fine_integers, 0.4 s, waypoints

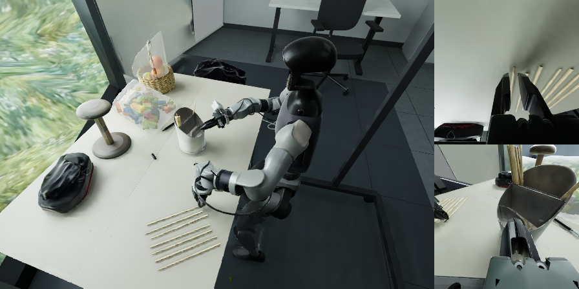R 346 1 118, 76 61 -23, 62 -78 0, 0. L 255 282 15, 9 12 -99, -65 76 3, 13. Camera 77 655 757, 21 -66 -72, -95 -30 0
34631,96,11802,-20662,-7212,-16326,0,25539,28241,1544,-10372,28275,1260,1346

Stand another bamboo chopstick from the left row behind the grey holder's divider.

34540,-109,11030,-20967,-7289,-15928,0,25490,28275,1311,-10367,28313,1331,0
